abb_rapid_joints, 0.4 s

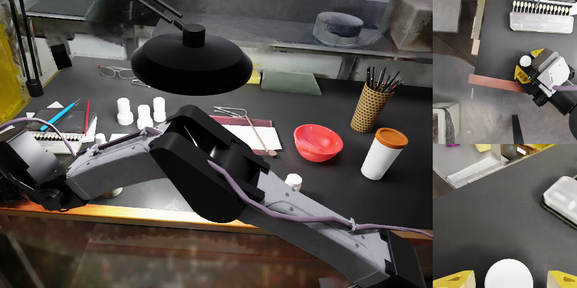R joints 66 158 124 7 21 10, 340 309 22, 66 61 -43, 68 -73 1, 41. L joints 13 78 97 -84 6 13, 276 358 303, 45 0 -89, -1 -100 -1, 94. Camera -145 3 484, 75 -17 -63, -16 -98 8
T_ROB_R: MoveAbsJ [66.0,158.5,124.2,6.5,20.8,9.8], vmax, fine, tool0;
T_ROB_R: g_MoveTo 40.6;
T_ROB_L: MoveAbsJ [13.2,77.5,97.5,-83.7,6.0,12.6], vmax, fine, tool0;
T_ROB_L: g_MoveTo 94.0;

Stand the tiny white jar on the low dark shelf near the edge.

T_ROB_R: MoveAbsJ [66.0,158.5,124.2,6.4,20.8,9.8], vmax, fine, tool0;
T_ROB_R: g_MoveTo 32.9;
